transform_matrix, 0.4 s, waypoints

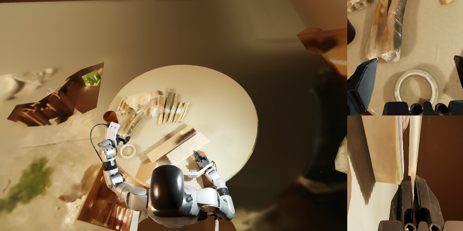R 294 -122 92, 84 53 -5, 5 2 100, 3. L 374 282 167, 73 -30 -62, -35 -94 4, 84. Camera -164 -21 1171, 55 1 -83, -1 -100 -2
right matrix: -0.535 0.045 0.844 0.294 0.845 0.018 0.534 -0.122 0.009 0.999 -0.048 0.092; gripper: 0.003
left matrix: 0.588 -0.351 0.729 0.374 -0.190 -0.936 -0.298 0.282 0.786 0.037 -0.617 0.167; gripper: 0.084

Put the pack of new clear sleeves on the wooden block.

right matrix: -0.509 0.033 0.860 0.319 0.860 0.010 0.509 -0.074 0.008 0.999 -0.034 0.093; gripper: 0.000
left matrix: 0.588 -0.352 0.729 0.374 -0.190 -0.935 -0.298 0.282 0.787 0.037 -0.616 0.167
